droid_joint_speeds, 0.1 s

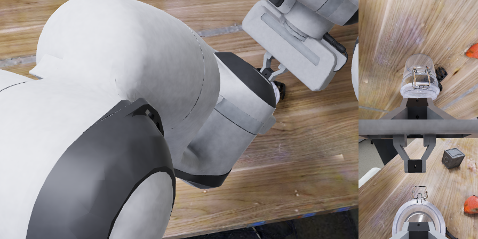R joints 20 28 -25 -114 45 110 -104, 533 -192 139, -27 52 -81, 88 47 1, 0. L joints -17 25 -26 -124 -72 177 -39, 491 -121 150, 27 -51 -82, 89 46 0, 0. Camera 27 78 880, 51 -9 -86, -18 -98 0

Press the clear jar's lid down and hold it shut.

[0.01, 0.06, 0.06, -0.05, 0.09, 0.12, 0.01, 1.00, -0.08, 0.12, 0.09, 0.13, 0.18, -0.05, -0.10, 1.00]
